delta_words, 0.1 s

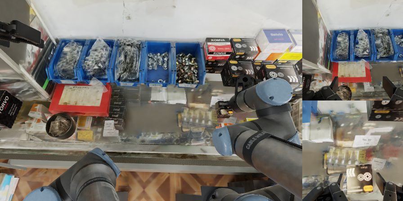R 332 676 327, 1 95 30, 100 0 -3, 67. L -321 302 329, 4 87 48, 100 -1 -7, 88. Camera 734, -1 88 48, 100 1 0

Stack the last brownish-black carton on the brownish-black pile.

R up 11 tipaway 0 close 1
